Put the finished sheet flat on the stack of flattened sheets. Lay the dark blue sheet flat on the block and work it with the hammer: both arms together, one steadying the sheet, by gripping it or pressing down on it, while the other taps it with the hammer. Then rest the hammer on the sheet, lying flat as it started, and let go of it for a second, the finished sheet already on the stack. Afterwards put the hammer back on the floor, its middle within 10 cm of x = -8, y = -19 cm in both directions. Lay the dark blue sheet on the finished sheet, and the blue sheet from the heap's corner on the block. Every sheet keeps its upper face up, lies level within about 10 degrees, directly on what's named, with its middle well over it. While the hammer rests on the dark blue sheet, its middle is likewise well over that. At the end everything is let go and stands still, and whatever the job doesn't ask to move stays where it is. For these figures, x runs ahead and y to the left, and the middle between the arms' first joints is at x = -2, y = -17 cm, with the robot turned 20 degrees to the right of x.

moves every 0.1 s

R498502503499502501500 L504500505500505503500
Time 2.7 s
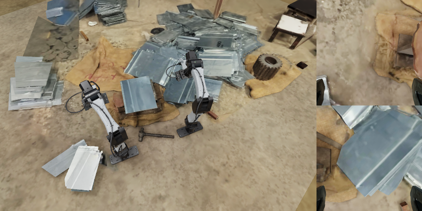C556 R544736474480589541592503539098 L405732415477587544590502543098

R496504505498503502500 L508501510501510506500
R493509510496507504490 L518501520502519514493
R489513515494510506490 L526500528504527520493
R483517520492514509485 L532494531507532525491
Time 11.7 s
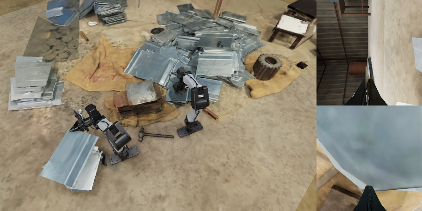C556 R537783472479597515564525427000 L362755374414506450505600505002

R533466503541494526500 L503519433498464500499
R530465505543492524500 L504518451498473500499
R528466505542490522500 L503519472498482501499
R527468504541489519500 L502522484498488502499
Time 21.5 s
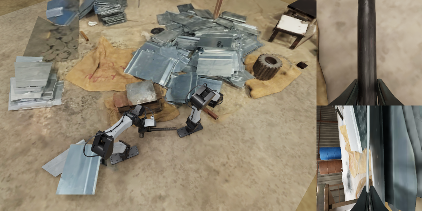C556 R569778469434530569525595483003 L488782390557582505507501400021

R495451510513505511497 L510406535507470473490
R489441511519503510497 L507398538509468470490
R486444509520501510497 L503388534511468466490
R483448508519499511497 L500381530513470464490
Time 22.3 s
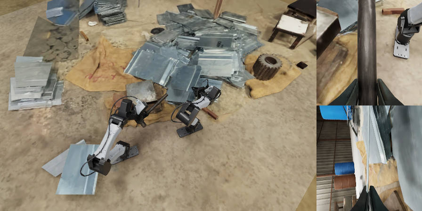C556 R565762472444519581513598486003 L485745400568557546560493420021

R480452505517498501497 L487384531538482489490
R481453506516499499497 L487392532540483495490
R481452508516501498497 L488400535540485501490
R482450509516503498497 L490403537542486505490
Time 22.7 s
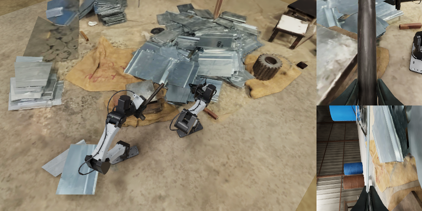C556 R558752474444511582504599489003 L481730407558550564571508430021

R469440509519503499497 L489403541545486511490
R457431509521502500497 L488402543548486515490
R442426501523497500497 L488399547550486519490
R437421495525494500497 L488398550551486521490
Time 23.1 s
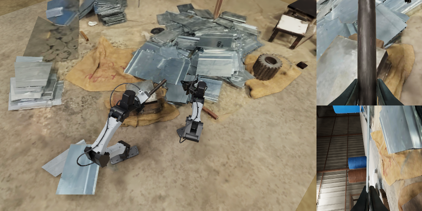C556 R539745474437508577500599490003 L481726416543552574566537435021

R442419488526496501497 L488395552552486523490
R446420483526498504497 L488391552554486523490
R455429480524501506497 L489387552555486523490
R463436480521504509497 L489385551555487522490
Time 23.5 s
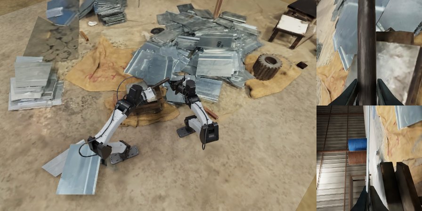C556 R517738467425506566502600494003 L481724427528550582548567443021

R469442480519506510497 L489384549555487522490
R471443479517507512497 L488384547555487522490
R474444473517507513497 L488385543553487520490
R477444469515507515497 L488386539552487518490
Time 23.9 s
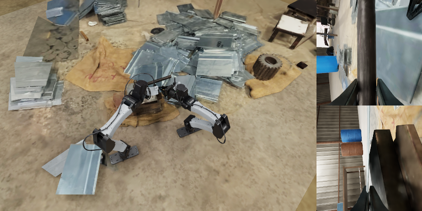C556 R499741453420512559509599492003 L481721442514537592514591461021

R483446465514507516497 L488393533547488511490
R488452461511507516497 L488399528543489506490
R493457456509505515497 L487409522538490499490
R497462454507503515497 L488418519534490494490
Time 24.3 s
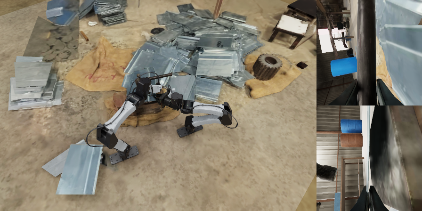C556 R491740437416511554510599496003 L483718450511528595496596472021

R504468462505503515497 L488426518531491491490
R507474470503503516497 L487434519528490489490
R510486487502505516497 L488439520526490489490
R508494498500506516497 L489440520526491489490
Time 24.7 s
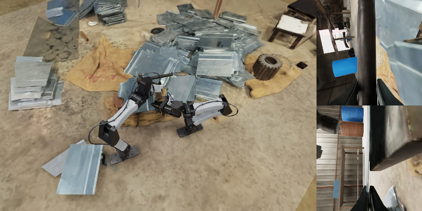C556 R489743420411508546509600501003 L485723455510528595492596473021

R507500505500506514497 L490439520527491489490
R505505506500506511497 L490438521527492488490
R505506506500506508497 L490437522527492488490
R505509506501506506497 L491437523527492488490
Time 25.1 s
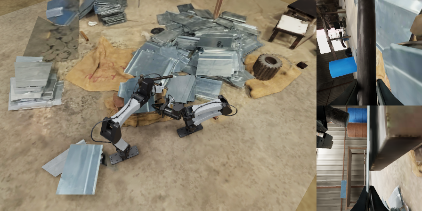C556 R489746420411502546502600500003 L486730459508531595491595470021

R505512506501506504497 L493443522525493490490
R505515506502506502497 L494449522523493491490
R505511507501506500497 L492442518523493491490
R505509507501505500497 L491433515525493490490
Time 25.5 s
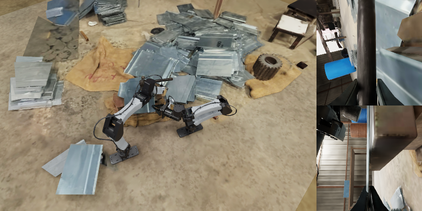C556 R489747420411499546499600500003 L487738461507536593488593465021

R504508507501505499497 L489423513527493488490
R504508507501505499497 L488419512528493488490
R504507506501505499497 L488419512528493488490
R504507506501505499497 L488419512528493488490
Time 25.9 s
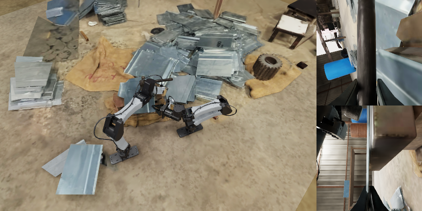C556 R489747420411499546499600501003 L487738462507536593488593465021

R504507507501505499497 L489420511528493488490
R504506507500505499497 L492423509527494488490
R504505506500505499497 L495427507525495487490
R503504506500505499497 L498435505522497487490
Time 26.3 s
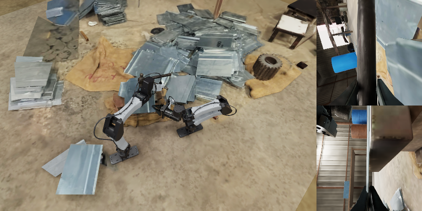C556 R490748420412498548499600502003 L485730465502527596490596474021

R503504505500504499497 L500447503519499488490
R502504503 L501460501515500490490
R500504501 L502472501511501493490
R500504501 L504482502508501494490
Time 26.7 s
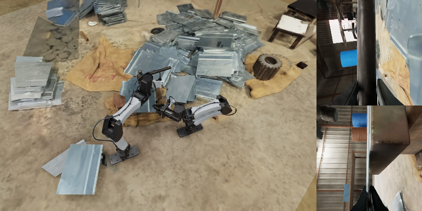C556 R490748421413498550499600502003 L484722465502517599495598483021

R499504500 L504489503505502496490
R499504500 L504493502504502497490
R499504500 L504497502502502498490
R499504500 L504500501
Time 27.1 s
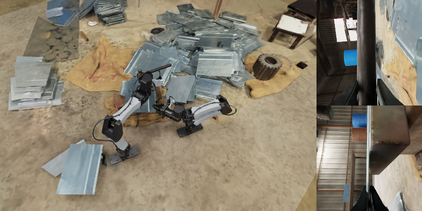C556 R490748421413498550499600502003 L484718465502512599498599488021

R499504500 L504502501
R499504500 L504503501
R499504500 L503503501
R499504500 L509531505496501506490
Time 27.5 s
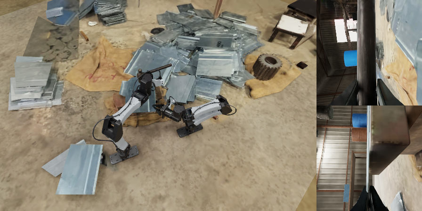C556 R490748421413498550499600502003 L485718466503511599499599489021

R499504500 L515559508493500512490
R499504500 L508581505496500506490
R499504500 L499600501498499499490
R499504499 L498583500497499498490
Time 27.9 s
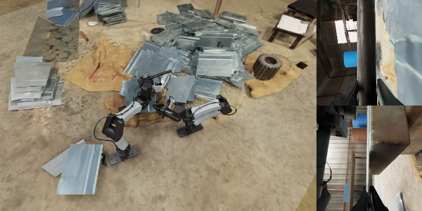C556 R490748421413498550498600502003 L485735465503511599496599489021

R499504499 L501546501
R499504499 L502502503495500503490
R499504499 L501483502490500511490
R499504499 L501484502489500511490
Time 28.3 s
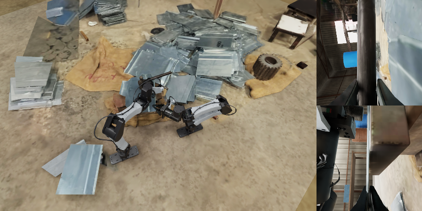C556 R490748421414498550498600502003 L485733466503511599495599489021

R499504499 L500490501492500509490
R499504499 L492532495495500502490
R499504499 L486571491496500496490
R499504499 L486569491496500497490
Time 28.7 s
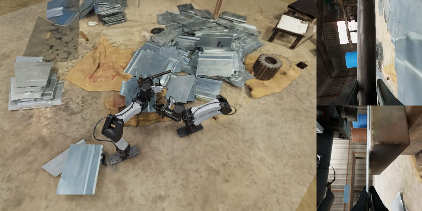C556 R490748421414498550498600502003 L483735465504509600496600491021

R499504499 L492545495497499497490
R499504499 L496503498493499503490
R499504499 L495483498487499511490
R499504499 L496484498487499511490
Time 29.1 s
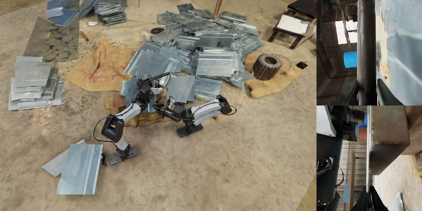C556 R490748421414498550498600502003 L482737464504511599495599489021

R499503499 L496487496491499508490
R499503499 L489525490497499500490
R499503499 L484562488498499495490
R499503499 L486565491497500496490
